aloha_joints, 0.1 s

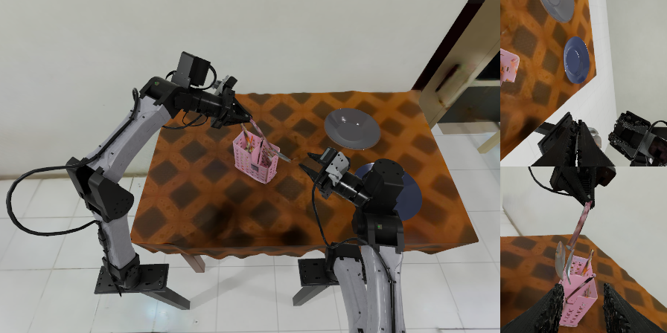R joints -8 27 41 -26 -52 -30, 202 -203 329, 71 69 -13, 68 -64 35, 33. L joints -34 111 122 -53 45 -46, 337 -57 350, 3 -88 -48, -17 -48 86, 4. Camera -167 -47 870, 55 -2 -83, -3 -100 0
[-0.588, 1.937, 2.124, -0.933, 0.793, -0.802, 0.04, -0.144, 0.467, 0.710, -0.445, -0.910, -0.530, 0.35]

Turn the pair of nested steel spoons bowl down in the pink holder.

[-0.654, 1.952, 2.171, -0.947, 0.565, -0.577, 0.00, -0.164, 0.549, 0.741, -0.485, -0.884, -0.487, 0.36]
